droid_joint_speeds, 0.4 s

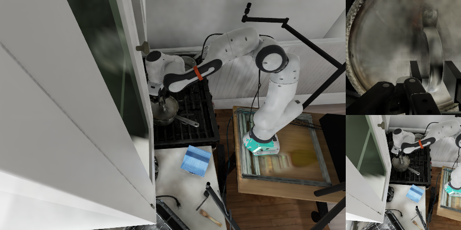R joints -60 25 58 -105 -22 113 -114, 597 -83 187, -5 2 -100, -85 -53 3, 29. Camera 464 556 1129, 5 -51 -86, -99 -10 0

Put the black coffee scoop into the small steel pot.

[-0.20, -0.53, 0.19, -0.48, 0.45, 0.24, 0.36, 0.69]
